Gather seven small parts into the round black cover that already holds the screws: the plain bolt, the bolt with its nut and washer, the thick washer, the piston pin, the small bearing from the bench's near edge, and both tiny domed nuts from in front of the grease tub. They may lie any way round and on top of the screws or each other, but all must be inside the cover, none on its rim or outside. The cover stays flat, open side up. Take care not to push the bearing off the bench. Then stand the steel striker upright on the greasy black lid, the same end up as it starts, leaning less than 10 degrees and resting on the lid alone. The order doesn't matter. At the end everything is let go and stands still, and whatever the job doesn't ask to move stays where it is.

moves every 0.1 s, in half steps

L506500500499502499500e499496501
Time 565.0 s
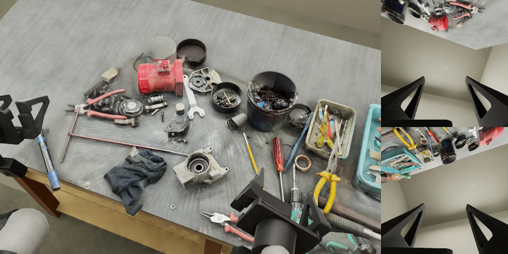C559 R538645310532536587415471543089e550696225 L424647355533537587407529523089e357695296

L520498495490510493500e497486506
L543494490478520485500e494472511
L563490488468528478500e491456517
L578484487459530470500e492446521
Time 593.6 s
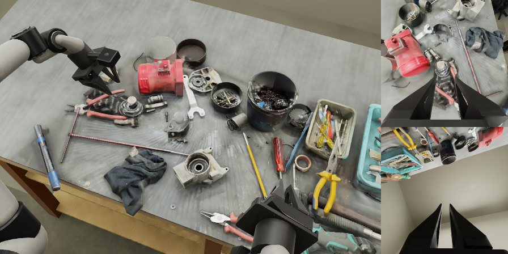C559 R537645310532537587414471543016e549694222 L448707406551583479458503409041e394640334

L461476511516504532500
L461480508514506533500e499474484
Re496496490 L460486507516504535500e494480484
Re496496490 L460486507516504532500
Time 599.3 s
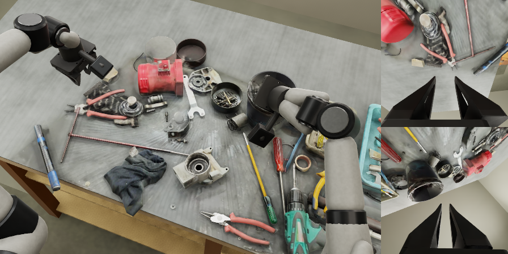C559 R541686384480572566412457521016e556663271 L428703410499600499449499414041e392633329

R469560493481484477500e481460518
R478558488481486477500e481460515
R488556484483488475500e481462512
R494552479483488475500e481464509
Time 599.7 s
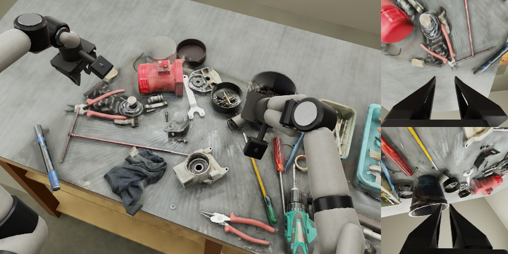C559 R538699381487583555405473518016e553657273 L428703410499600499449499414041e392633329

R502546476483490475500e481466509
R511542474484490477500e481468506
R515536472484490477500e483470505
R519530471485492478500e484474504
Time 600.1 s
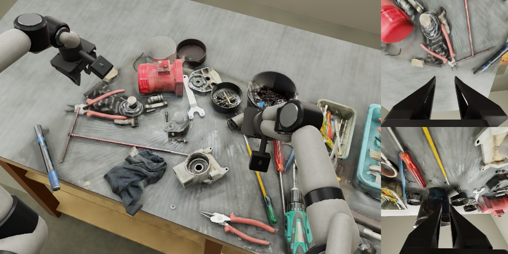C559 R542710374500591542401493514016e549650275 L428703410499600499449499414041e392633329

R519524474488494481500e486476502
R519520474489494483500e487478501
R521514478489496483500e487480501
R516508482492496486500e489482502
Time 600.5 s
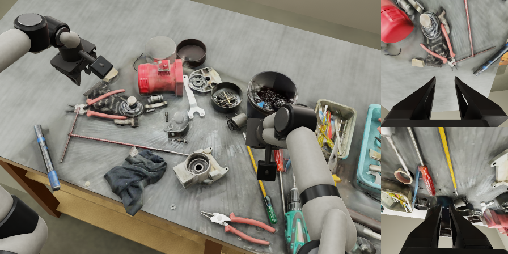C559 R547715369509593535401505512016e547647275 L428703410499600499449499414041e392633329

R513506485493496487500e492486500
R510504488495498491500e494490500
R506502495497498494500e496492501
Re497496500
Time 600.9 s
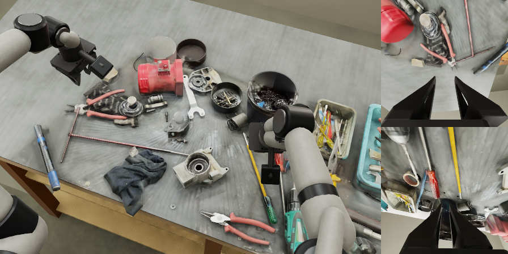C559 R549717367513594533401510510016e546645275 L428703410499600499449499414041e392633329

hold
R497498500
R497498500
R494498500
R494498500
hold
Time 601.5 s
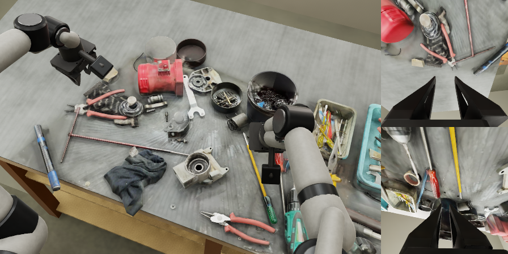C559 R549716367514593533401511510016e546645275 L428703410499600499449499414041e392633329

hold
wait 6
R505514520
R510528537
R509528530
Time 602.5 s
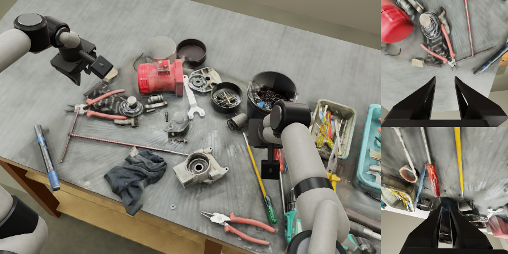C559 R550719371515593533401512509016e545647279 L428703410499600499449499414041e392633329

R504530519
R505526520
R508528520
R505526514
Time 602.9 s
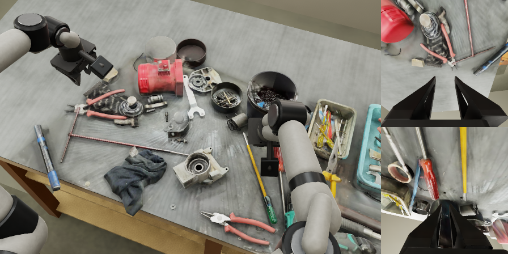C559 R550724375515593532401512509016e544651283 L428703410499600499449499414041e392633329

R507520513
R505514512
R504510507
R504510504
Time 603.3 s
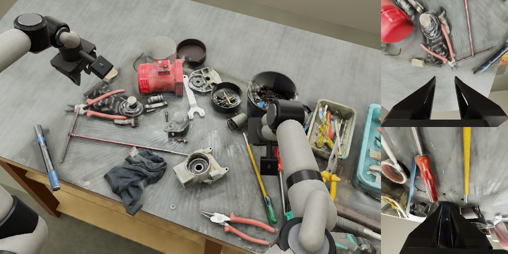C559 R551726376514594532401512509016e544653285 L428703410499600499449499414041e392633329

R506512503
R506516503
R504516504
R504512504
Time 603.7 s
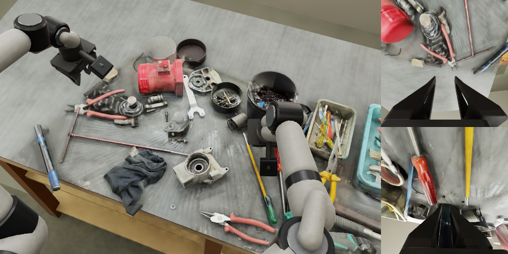C559 R551728377514594532401512509016e543654286 L428703410499600499449499414041e392633329

R506506503
R506502503
R506502503
R506502503
R506502503
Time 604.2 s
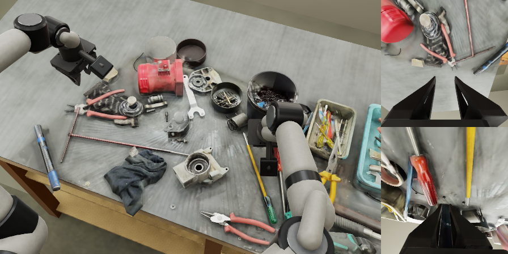C559 R551729377514594532401512509016e543655286 L428703410499600499449499414041e392633329

hold
hold
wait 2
R506512503
R510524505500502503500
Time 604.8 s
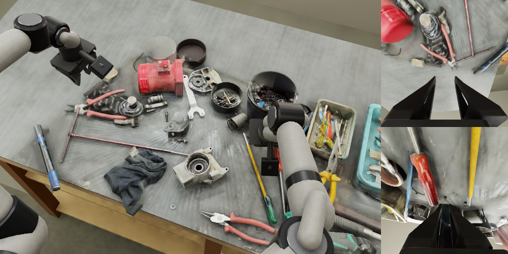C559 R552730378514594533401511510016e543656287 L428703410499600499449499414041e392633329

R506528503
R500524503
R496516504
R497512503
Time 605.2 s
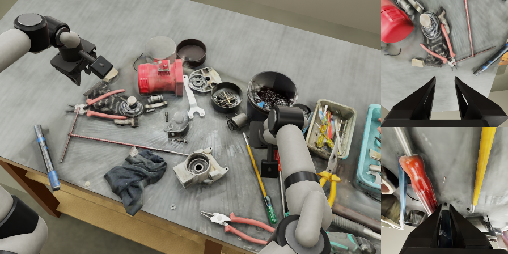C559 R553734378513594532401510510016e543658288 L428703410499600499449499414041e392633329

R500508500
R501508499
R500508500499500499484
R500508500499500499484
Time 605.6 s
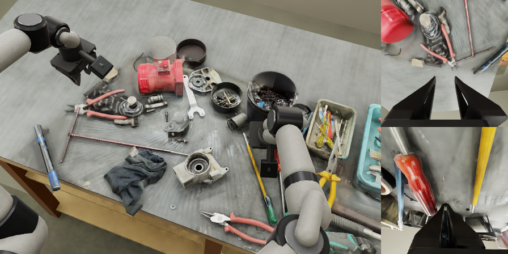C559 R552734379513594532401510510006e543658288 L428703410499600499449499414041e392633329

R503506497499500499495
R503506494499500499495
R504506496499500499495
R503492494
R503478492
R498452489
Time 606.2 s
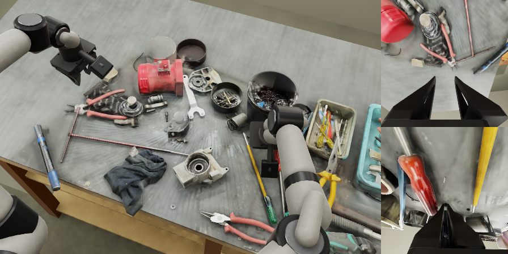C559 R553733378513594532401510510006e543658288 L428703410499600499449499414041e392633329

R496430487
R497446494
R497478497
R496498496
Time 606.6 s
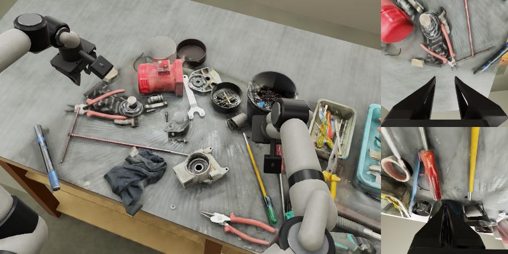C559 R553725378514593533401511510006e543653286 L428703410499600499449499414041e392633329

R495498494
R496498496
R494498497
R497498497
hold
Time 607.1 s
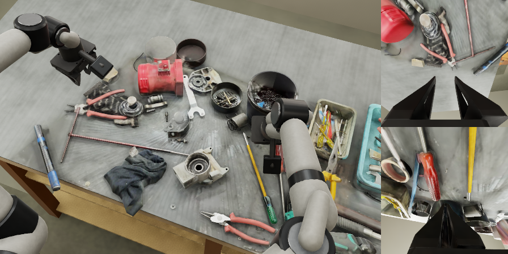C559 R552725377513594533401510510006e544653285 L428703410499600499449499414041e392633329

hold
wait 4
R480496502504514504495
R462492503507528507495
R453484514511532509495
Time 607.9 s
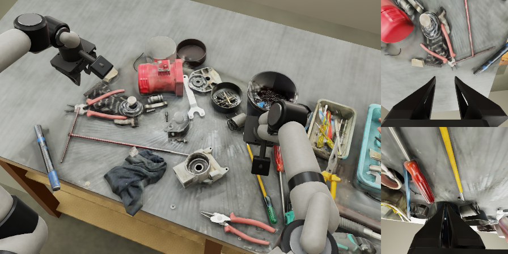C559 R547725377513594532403506523006e544652284 L428703410499600499449499414041e392633329

R454480521512534508495
R455482528512536508495
R449486533511534509495
R453490538511534509495
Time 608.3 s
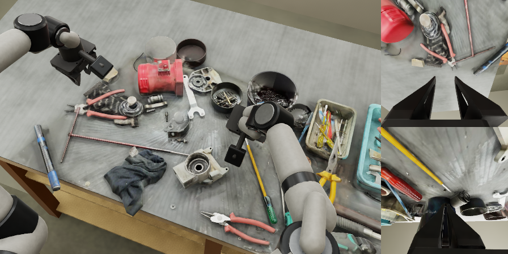C559 R538722382517592536412498547006e543651283 L428703410499600499449499414041e392633329

R453496541510534510495
R457496545510534510495
R463496551510534510495
R464502552510532510495
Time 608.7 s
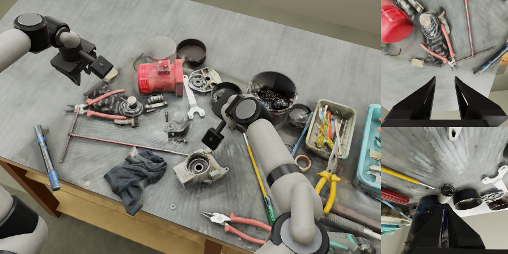C559 R530721391520591537426489567006e541653288 L428703410499600499449499414041e392633329

R467502555511534512495
R477506557511536512495
R478510559510536510495
R484510536505522509495
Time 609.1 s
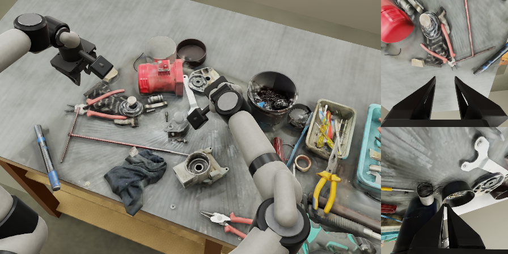C559 R525722402523590538444480580006e536657296 L428703410499600499449499414041e392633329

R486512532504516507495
R497512535507522507495
R503514535507524507495
R493512525504514504495
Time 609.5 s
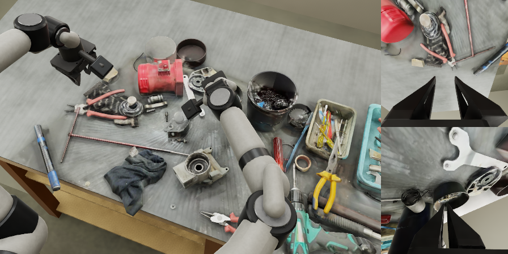C559 R524724407523590538455475586006e532661300 L428703410499600499449499414041e392633329

R503508521504512502495
R509508519504512502495
R511510517504512502495
R508510514504510502495
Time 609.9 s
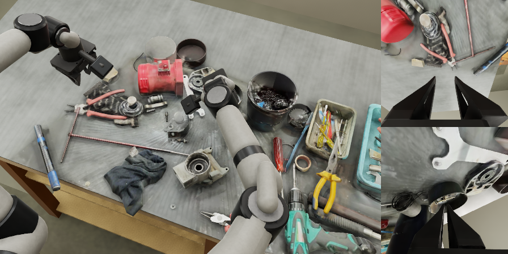C559 R525725410525589538462473588006e530663303 L428703410499600499449499414041e392633329

R506508516503508503495
R506506516503508503495
R508508514504510502495
R504506510503506500495
